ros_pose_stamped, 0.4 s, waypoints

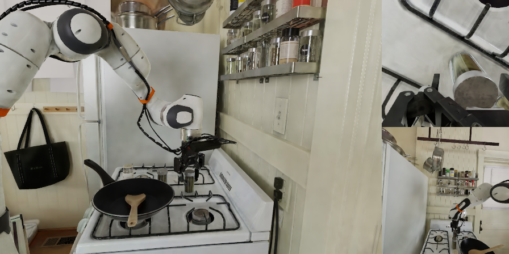R 640 16 59, -2 -1 -100, -100 3 2, 76. Camera 76 -650 438, 64 75 -18, 77 -64 3
pose: {position: {x: 0.6400, y: 0.0160, z: 0.0588}, orientation: {x: 0.696, y: -0.718, z: -0.005, w: 0.010}}
gripper: {position: 0.0761}

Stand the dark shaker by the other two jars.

pose: {position: {x: 0.6401, y: 0.0157, z: 0.0592}, orientation: {x: 0.693, y: -0.721, z: 0.001, w: 0.004}}
gripper: {position: 0.0331}
